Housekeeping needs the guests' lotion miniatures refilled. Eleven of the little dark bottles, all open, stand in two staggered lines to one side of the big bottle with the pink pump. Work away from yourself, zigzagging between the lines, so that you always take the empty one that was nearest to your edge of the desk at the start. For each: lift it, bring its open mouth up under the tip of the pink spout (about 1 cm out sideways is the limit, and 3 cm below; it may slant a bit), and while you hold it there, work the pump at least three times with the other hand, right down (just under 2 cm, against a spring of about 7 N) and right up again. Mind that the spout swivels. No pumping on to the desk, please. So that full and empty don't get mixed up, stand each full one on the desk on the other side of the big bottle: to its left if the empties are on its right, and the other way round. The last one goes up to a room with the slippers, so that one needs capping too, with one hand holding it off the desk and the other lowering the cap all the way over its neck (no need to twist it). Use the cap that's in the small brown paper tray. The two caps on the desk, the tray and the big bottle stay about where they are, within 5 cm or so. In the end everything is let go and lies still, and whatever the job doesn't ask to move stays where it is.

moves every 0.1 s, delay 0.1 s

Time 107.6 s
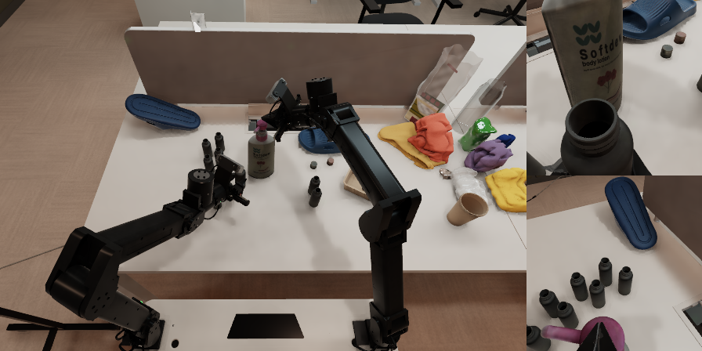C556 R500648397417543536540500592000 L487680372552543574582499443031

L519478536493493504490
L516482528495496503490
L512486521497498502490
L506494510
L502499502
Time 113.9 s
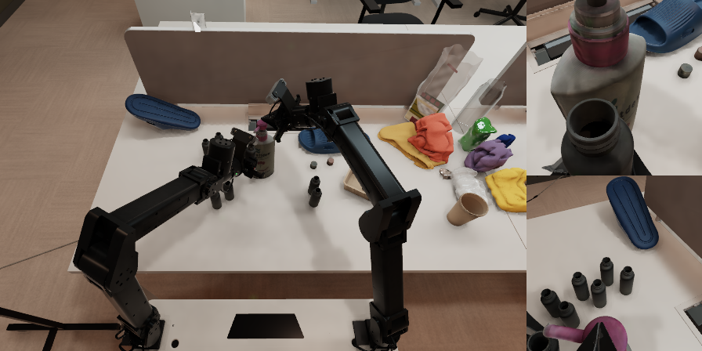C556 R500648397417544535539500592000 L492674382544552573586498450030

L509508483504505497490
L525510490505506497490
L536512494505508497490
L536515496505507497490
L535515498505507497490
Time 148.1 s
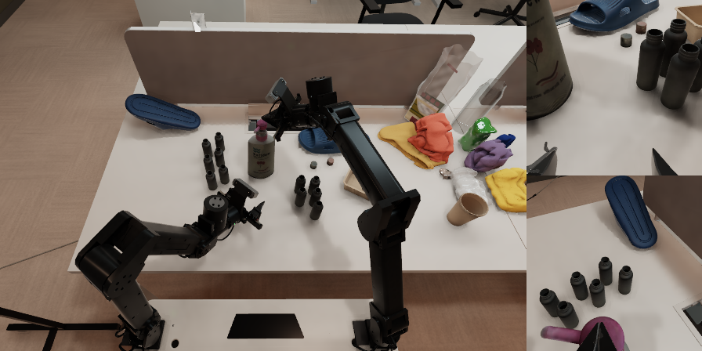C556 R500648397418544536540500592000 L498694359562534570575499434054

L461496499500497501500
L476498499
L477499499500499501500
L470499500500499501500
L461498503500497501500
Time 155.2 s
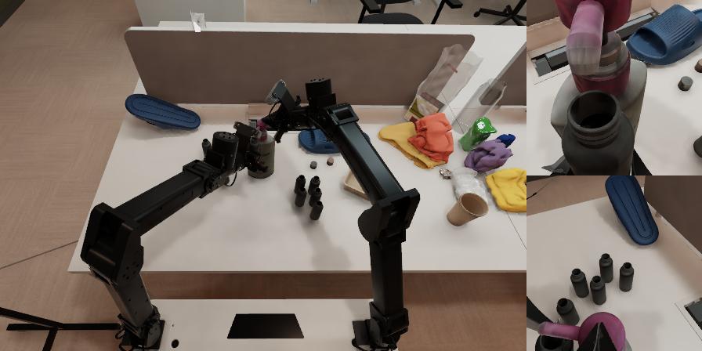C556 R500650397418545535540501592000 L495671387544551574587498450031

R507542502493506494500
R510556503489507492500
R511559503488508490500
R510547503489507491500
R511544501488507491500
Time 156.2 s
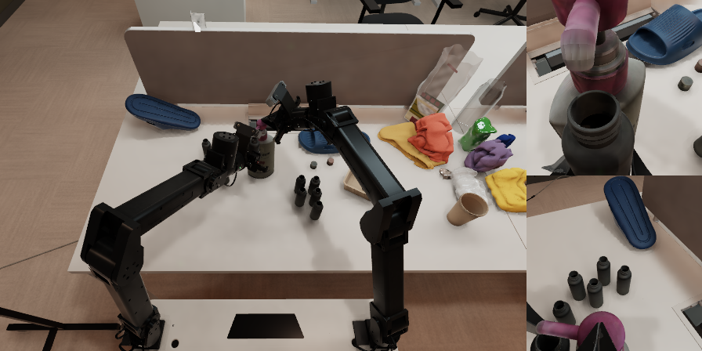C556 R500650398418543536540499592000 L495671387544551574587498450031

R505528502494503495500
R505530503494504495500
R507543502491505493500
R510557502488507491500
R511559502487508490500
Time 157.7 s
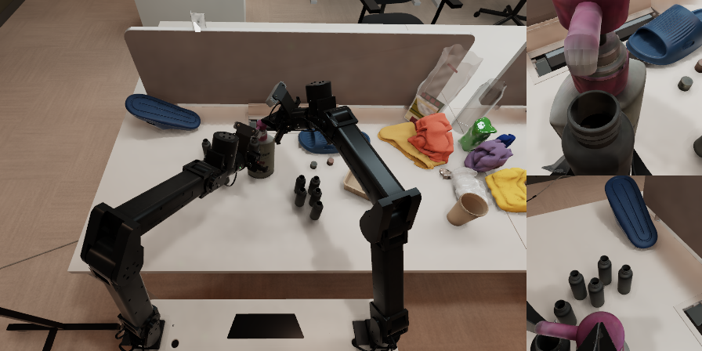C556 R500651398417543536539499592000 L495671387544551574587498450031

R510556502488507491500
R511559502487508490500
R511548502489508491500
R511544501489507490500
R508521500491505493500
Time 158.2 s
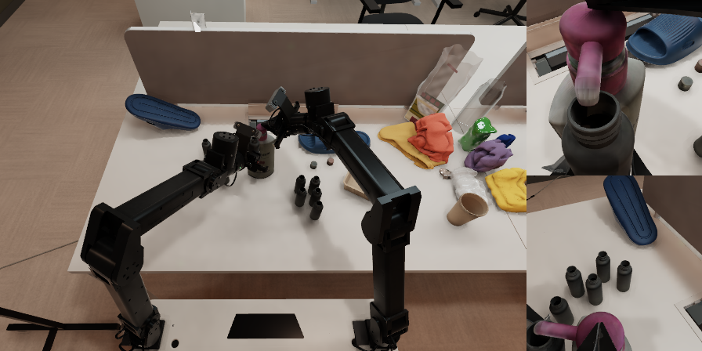C556 R500655398417542537540499592000 L495671387544551574587498450031

R505499499494503496500
R503485497498500499500
R500475497502498501500
R500491497
R500497499
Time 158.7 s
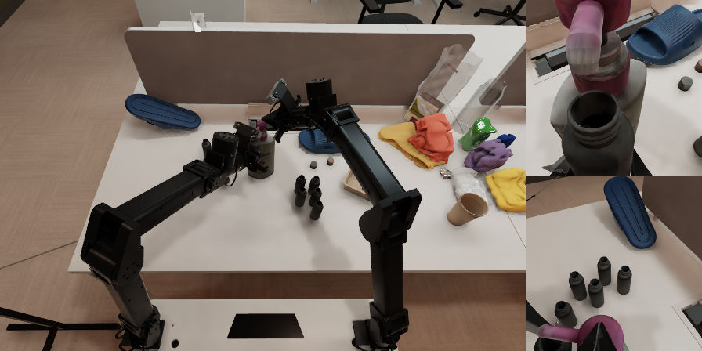C556 R500648397417543536540499592000 L495671387544551574587498450031

hold
hold
hold
hold
L494504490501501500490
L488508481
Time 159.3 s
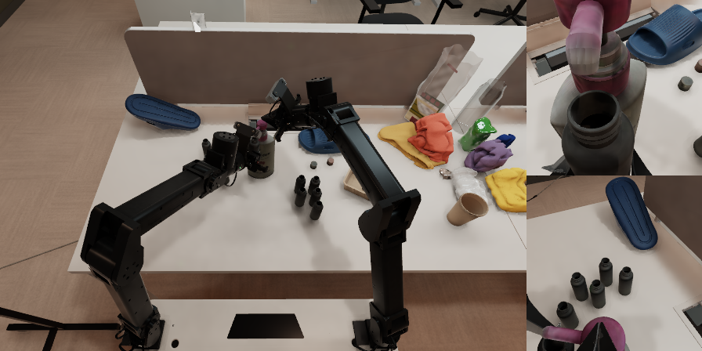C556 R500648397417543536539500592000 L495672387544551574587498450031

L487509475502503499490
L490507476503504498490
L508511483505507497490
L523516490506508497490
L521510495505507498490
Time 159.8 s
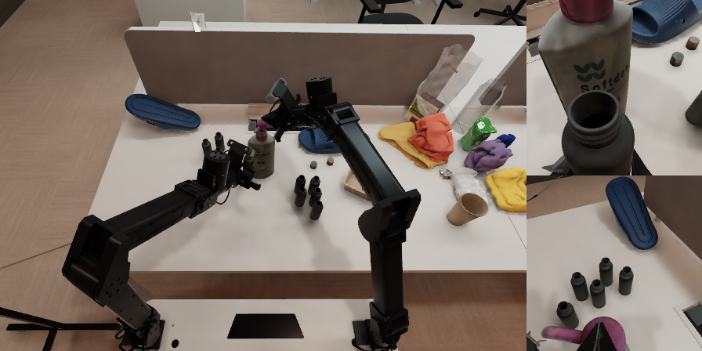C556 R500648397417544535539500592000 L493678377548549573584498446031

L522512498504507498490
L526514500505508497490
L533520498506510496490
L524513497504508497490
L523511500505507497490
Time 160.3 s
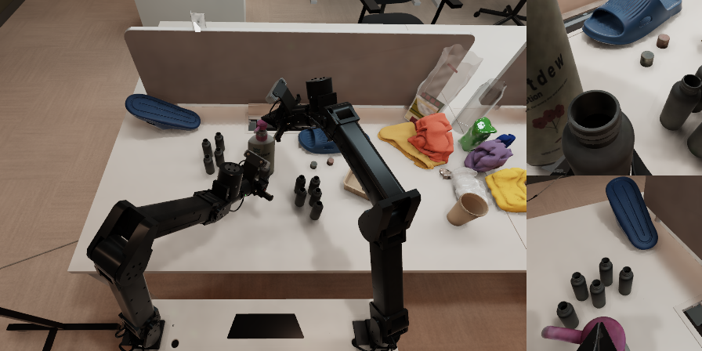C556 R500648397417544535539500592000 L505687376557544569578498437031

L526515502505508496490
L531522501505510496490
L523513501505508497490
L521512503505506497490
L522517505505506496490
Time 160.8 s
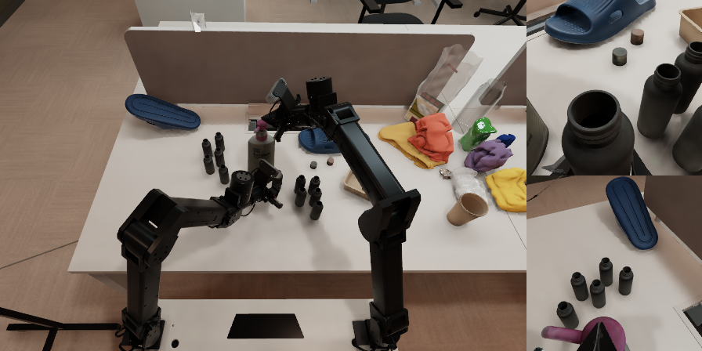C556 R500648397417544535539500592000 L516697377566538565571498429031

L521522503504506497490
L516520502503505498490
L512514503503503498490
L507507502503502499490
L503503499
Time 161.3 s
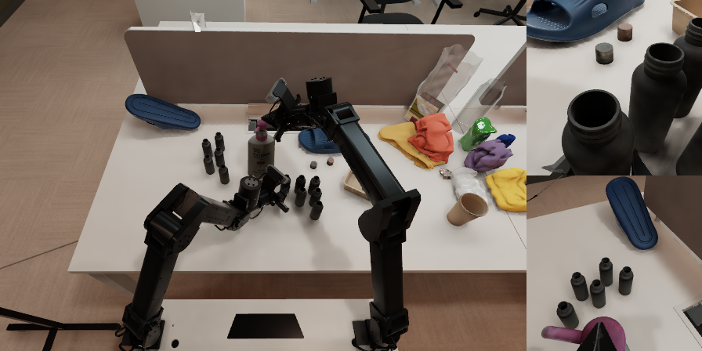C556 R500648397417544535539500592000 L523706379570533563567499426031

L500503498500501501525
L500502498500501500525
L500502498500501500521
L500501498500501500505
L492494493
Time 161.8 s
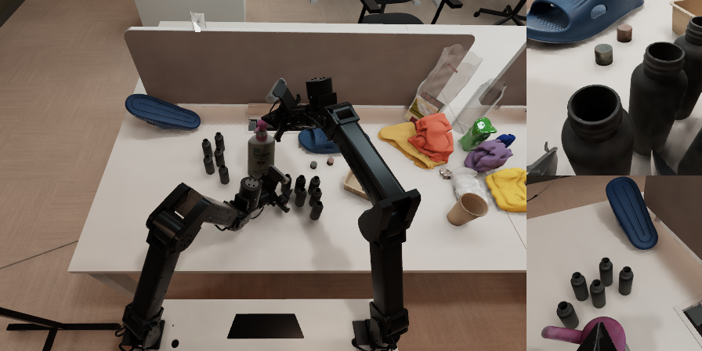C556 R500648397417544535539500592000 L523707380571533563567499426053

L483487489500500500500
L473480490501498500500
L468479492501497500500
L467483493500497500500
L466486494500497500500
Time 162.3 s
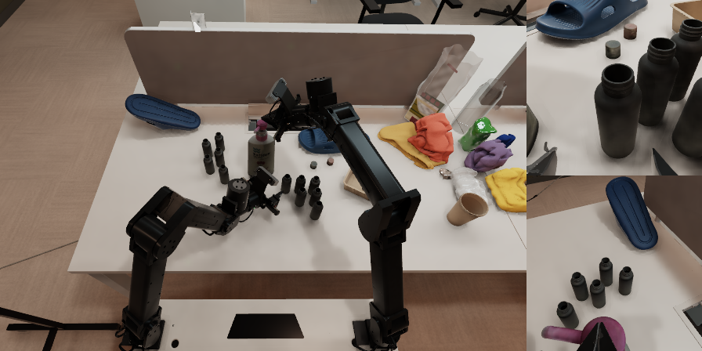C556 R500648397417544535539500592000 L513702375569534564568499427054

L464488495500497500500
L463489496500497501500
L463490497500497501500
L463491498500497501500
L464493498499497500500
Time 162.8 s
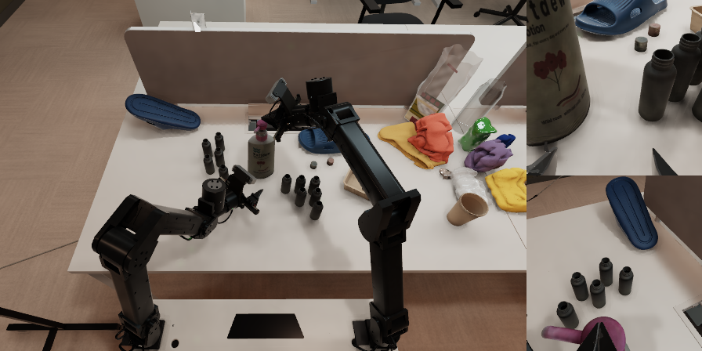C556 R500648397417544535539500592000 L495696372565534568573499431054

L463493500499497500500
L463493500500497501500
L463493501500497501500
L463494502499497501500
L463495503499497501500
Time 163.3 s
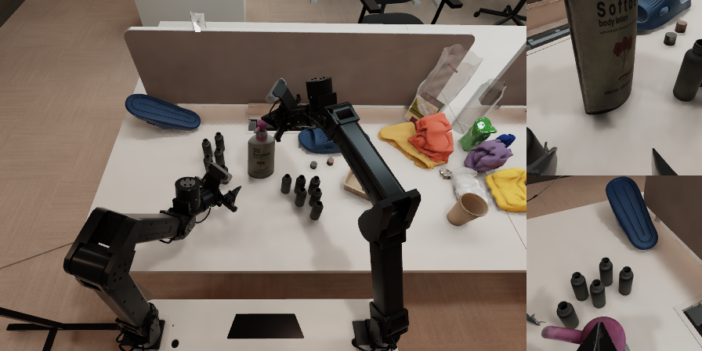C556 R500648397417544535539500592000 L478692372560535572577499436054

L466496503499497501500
L479498502
L483498502499499500500
L483498503
L481496504500499500500
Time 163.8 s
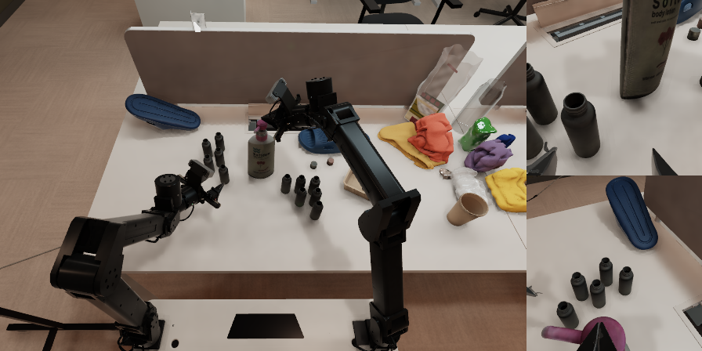C556 R500648397417544535539500592000 L465691374557536574580499439054

L485496504
L492497502501499500500
L500497504
L503497506
L503497508
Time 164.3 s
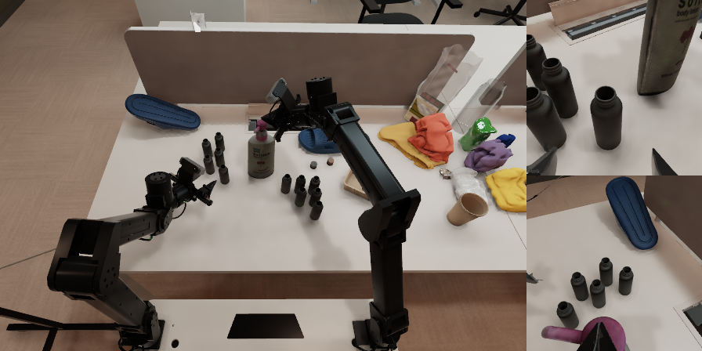C556 R500648397417544535539500592000 L460690376556536575581499441054

L502498509
L502499509
L503499508
L502499506
L500499503
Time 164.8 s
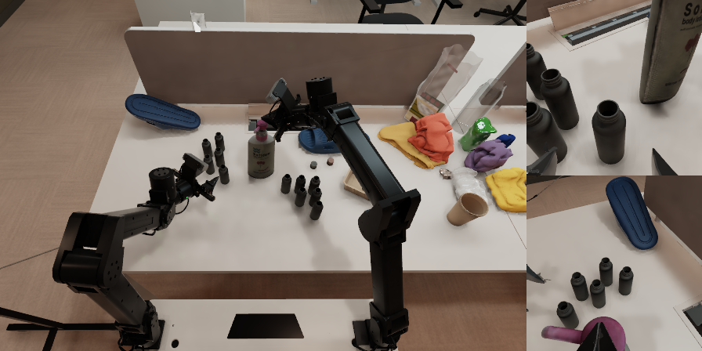C556 R500648397417544535539500592000 L462690379556535575580500441054

L499500502
hold
hold
hold
hold
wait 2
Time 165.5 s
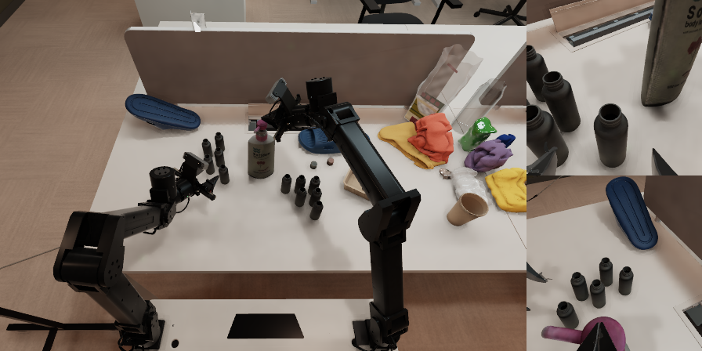C556 R500648397417544535539500592000 L462689380555535576581499441054

L504508505
L509516510501500499500
L514523515502500498500
L516523519504499498500
L513515515504499499500
L511513514503500499500
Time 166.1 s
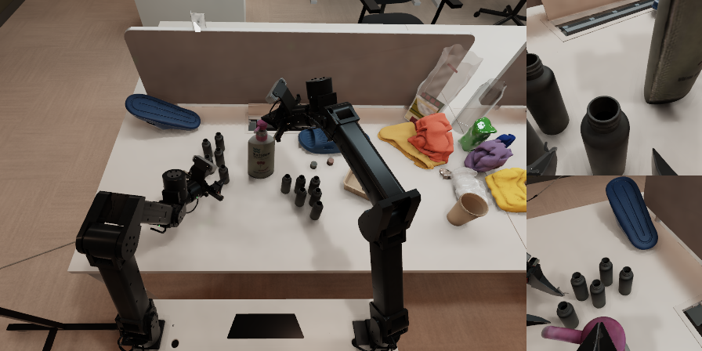C556 R500648397417544535539500592000 L467700385555535575581498441054

L511514516503500499500
L507510510502500499460
L503502503502500499460
L500495501502500499460
L500497501501500500470
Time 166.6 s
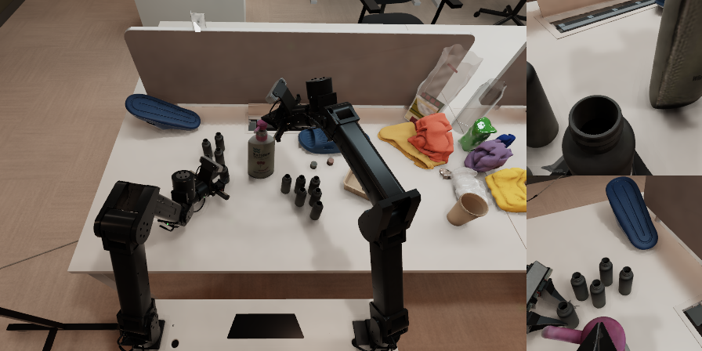C556 R500648397417544535539500592000 L470706389556533576581499441031

L500498500501500500471
L500498500501500500471
L500487499
L499475497499499501490
L507462492497498502490
L514457487494497503490
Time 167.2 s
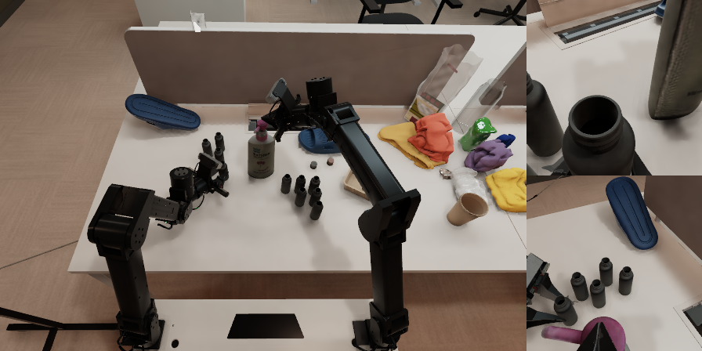C556 R500648397417544535539500592000 L470699389555533577582499442030

L528463480492496504490
L536472476490495505490
L536482477489495504490
L529485482490494504490
L518490488492495503490
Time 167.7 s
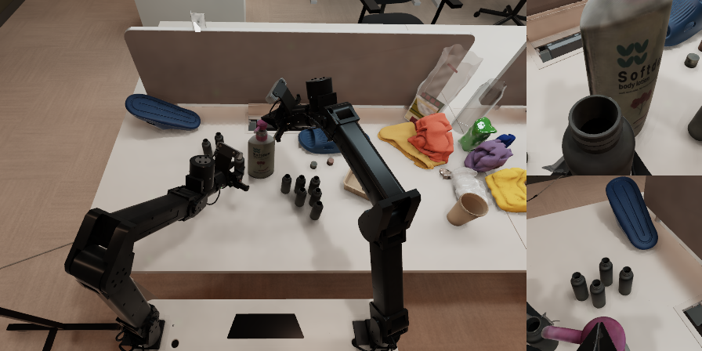C556 R500648397417544535539500592000 L486682381549544575584498446030

L515486501494496502490
L516480514496497502490
L516479520498498501490
L514485519497499501490
L506494511497499501490
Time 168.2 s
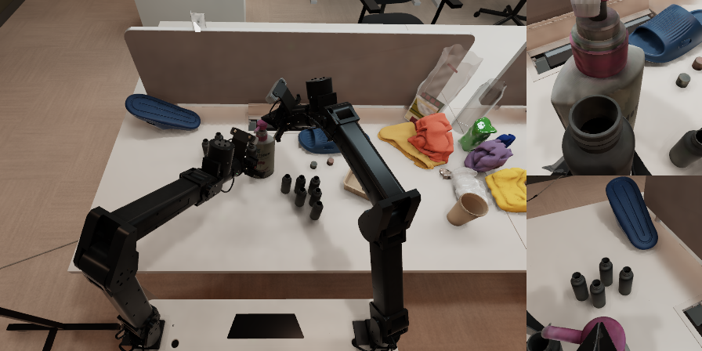C556 R500648397417544535539500592000 L494672385545549575586497450030

L502499503
L500502499
hold
hold
hold
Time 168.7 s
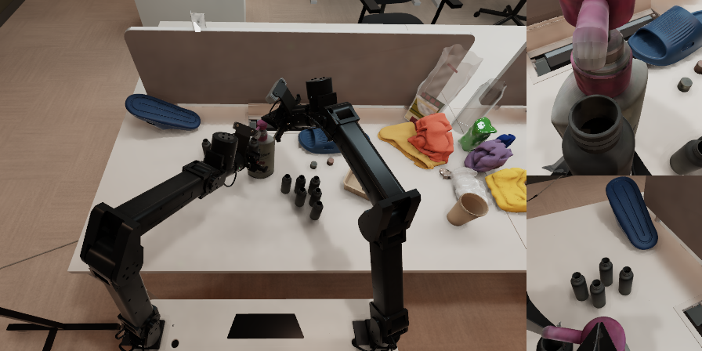C556 R500648397417544535539500592000 L495671387544550574587497450030

R502515501497502498500
R504530502495504496500
R506535504494505495500
R508542503492506493500
R510556503489507491500
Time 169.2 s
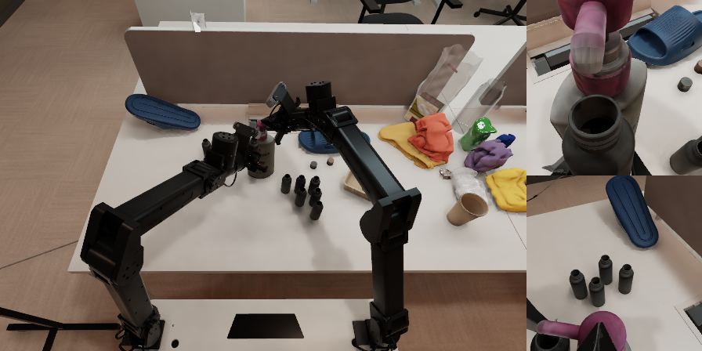C556 R500651397417543536539499592000 L495671387544551574587497451030

R512559503488508490500
R511547503489508491500
R512544502488508490500
R509521501491506493500
R506499499495503496500
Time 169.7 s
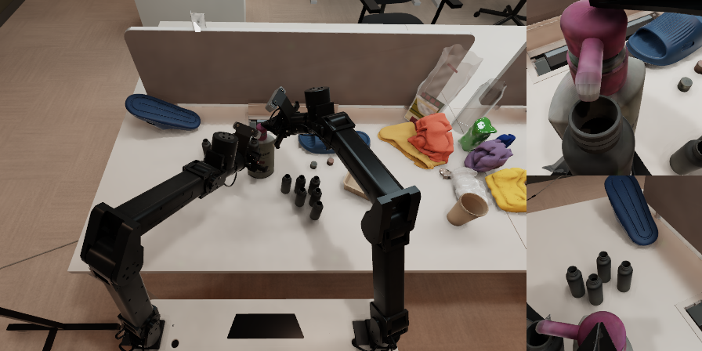C556 R500655398417543536539499592000 L495671387544551574587497451030

R502488498498501498500
R499481497501499501500
R502511499496501498500
R505530502493503496500
R505530503494504495500
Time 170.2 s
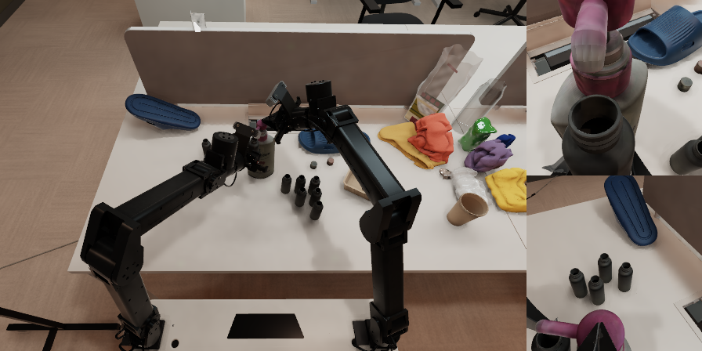C556 R500650397417543536540500592000 L495671387544551574587497451030

R508543502491506492500
R510557502488507490500
R511560503488508490500
R510548503490507491500
R511544501489507490500
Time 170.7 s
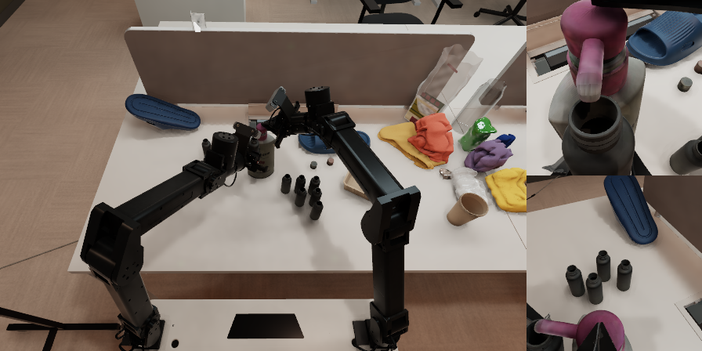C556 R500655398417542536539499592000 L495671387544551574587497451030

R508521499491505493500
R505499498494503496500
R502488497497501498500
R499481498501499501500
R502511499496501498500
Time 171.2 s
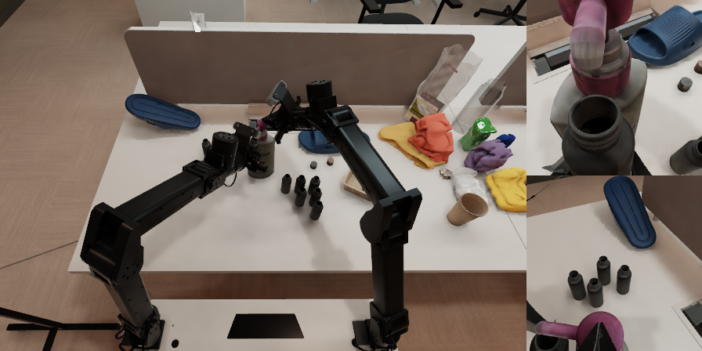C556 R501650398418543536540499592000 L495671387544551574587497451030

R504530501494503496500
R505530502494504495500
R507542502491505493500
R509557502488507491500
R510560502487508490500
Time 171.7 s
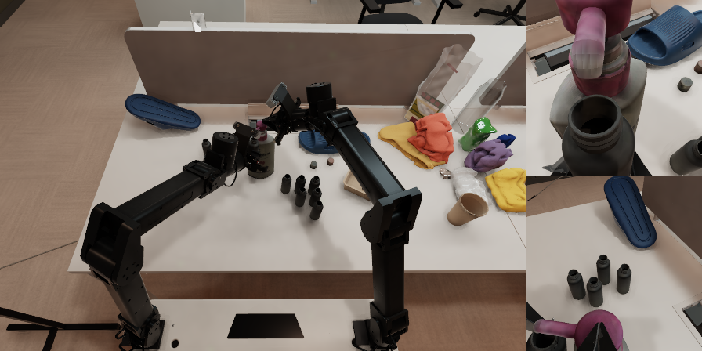C556 R501653398417543536540499592000 L495671387544551574587497451030

R510547502489507490500
R511544501488507490500
R508521499491505493500
R504499498495502496500
R502486497498500499500
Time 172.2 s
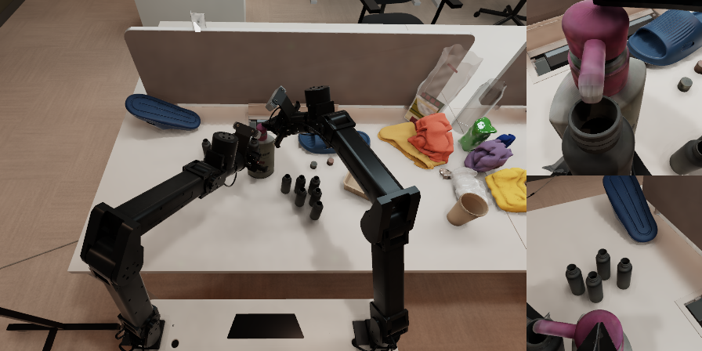C556 R501654398418544536540500592000 L495671387544551574587497451030

R499475497502499501500
R499490497
R499497498
R499501499
R499501499
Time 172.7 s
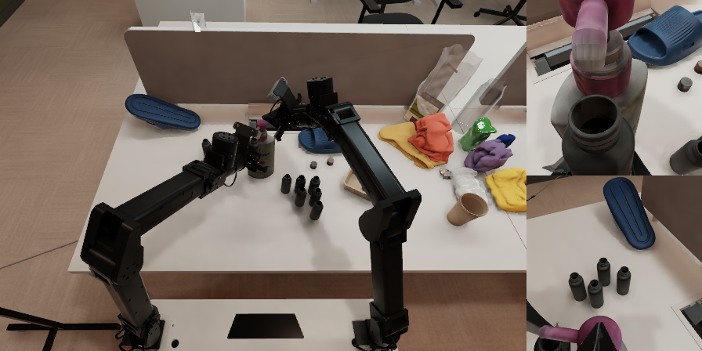C556 R501648398418544536540500592000 L495671387544551574587497451030

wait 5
L496504490501501500490
L493508481
L497509471502503500490
L504507468503504498490
L506506470504504498490
L513506473504504498490
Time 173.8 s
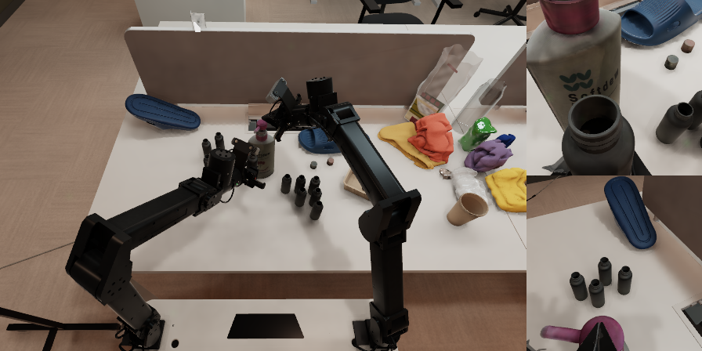C556 R500648397418544536540500592000 L495677375547551572585497447030

L519506474504504498490
L524506472504504498490
L514502483503502498490
L516501486503502497490
L522504483503503497490
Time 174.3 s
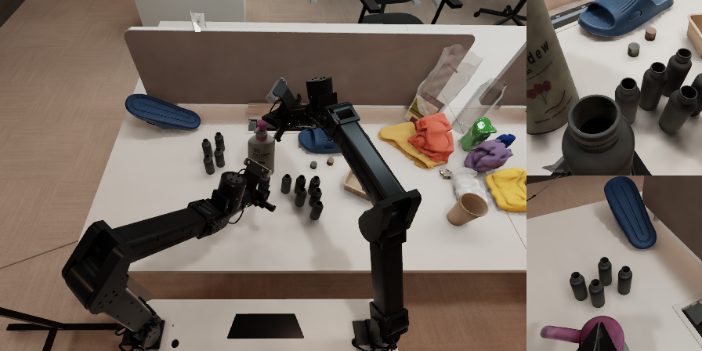C556 R500648397418544536540500592000 L504681364552547571581498441030

L528508477503504497490
L518506485502503498490
L518505488503502498490
L524507486503503498490
L530511480503505498490
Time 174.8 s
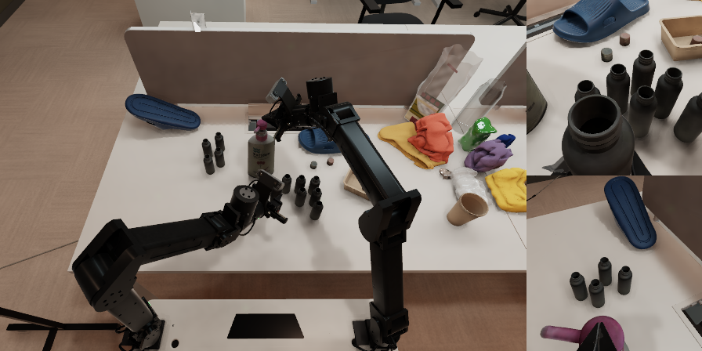C556 R500648397418544536540500592000 L515684356558543570577499437030

L518507487502503498490
L518507489502502498490
L524509488502503498490
L532512483503505498490
L521505490503503497490
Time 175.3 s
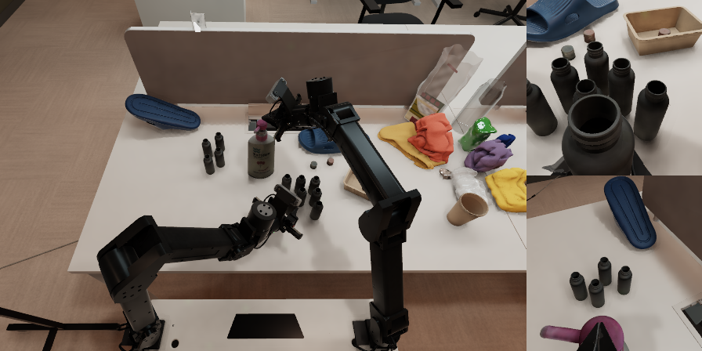C556 R500648397418544536540500592000 L527690349563541566573499431030

L520506492503502497490
L524510492503503497490
L530516487503505497490
L519509492502503497490
L517511495502502497490
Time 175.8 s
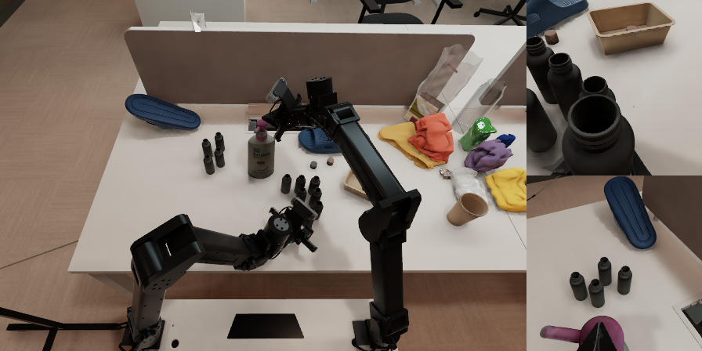C556 R500648397418544536540500592000 L539697344568537563568500427030

L520518498502502497490
L518520496502502498490
L511517499
L508512502
L504508503
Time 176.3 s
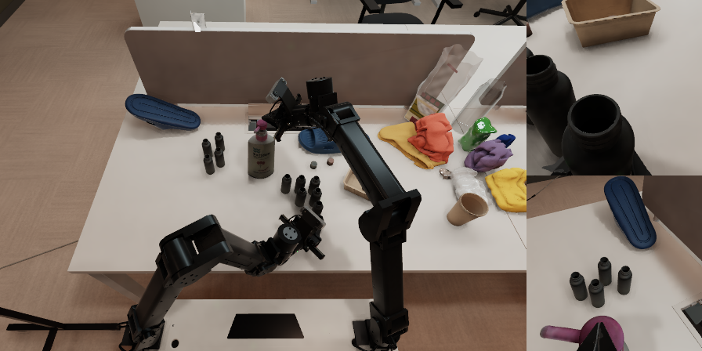C556 R500648397418544536540500592000 L546705342571534562566499425030

L501503501
L499502500500501501525
L499502500500501501525
L499501500500500501521
L499500500500501500505
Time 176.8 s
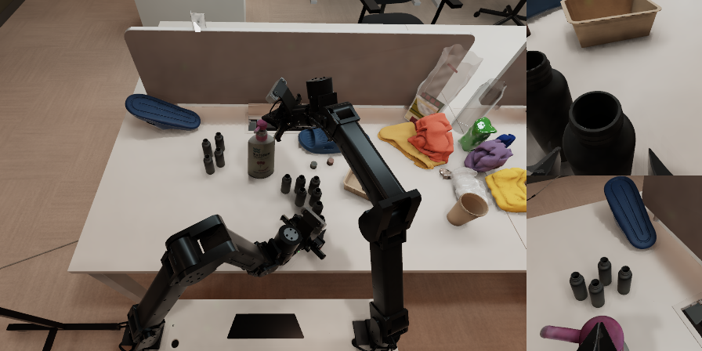C556 R500648397418544536540500592000 L547706343571533562566499425051

L490493495500500500500
L482486489
L473481490500499500500
L468482493500498500500
L464485496
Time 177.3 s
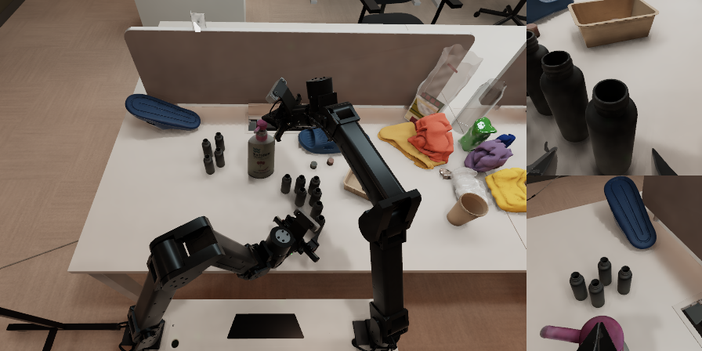C556 R500648397418544536540500592000 L540702339571533562566499425053

L462489502500497501500
L462492506500497501500
L462495508500498501500
L476497504
L477497506500499500500
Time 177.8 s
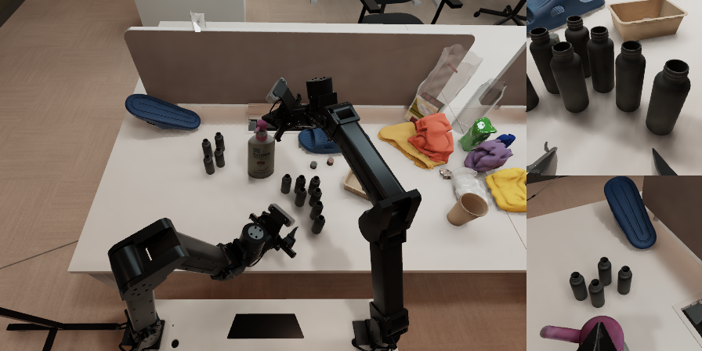C556 R500648397418544536540500592000 L522697341567534566571499429053

L471497508500498500500
L464496513500497501500
L477497508
L478499508500499501500
L472500510500499501500
